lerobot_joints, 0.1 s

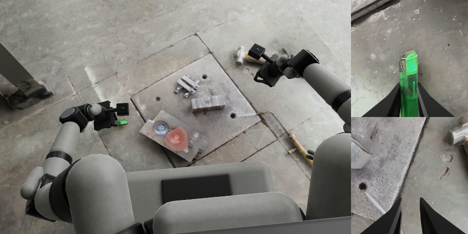R joints -28 47 -37 -82 16 37 -39, 504 -284 136, 27 28 -92, 73 -68 0, 21. L joints -8 39 -19 -75 -30 -6 -63, 424 266 20, 2 -34 -94, -100 -2 -1, 19. Camera 28 69 985, 38 -4 -92, -10 -100 0
{"right_j1.pos": -28.3, "right_j2.pos": 46.9, "right_j3.pos": -37.1, "right_j4.pos": -82.4, "right_j5.pos": 15.9, "right_j6.pos": 37.3, "right_j7.pos": -39.3, "right_grip.pos": 23, "left_j1.pos": -7.8, "left_j2.pos": 39.1, "left_j3.pos": -19.0, "left_j4.pos": -75.0, "left_j5.pos": -29.8, "left_j6.pos": -6.0, "left_j7.pos": -63.1, "left_grip.pos": 21}

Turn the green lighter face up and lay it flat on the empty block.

{"right_j1.pos": -28.3, "right_j2.pos": 46.9, "right_j3.pos": -37.1, "right_j4.pos": -82.4, "right_j5.pos": 15.9, "right_j6.pos": 37.3, "right_j7.pos": -39.3, "right_grip.pos": 25, "left_j1.pos": -7.4, "left_j2.pos": 41.1, "left_j3.pos": -19.5, "left_j4.pos": -77.7, "left_j5.pos": -28.0, "left_j6.pos": -4.4, "left_j7.pos": -63.9, "left_grip.pos": 7}
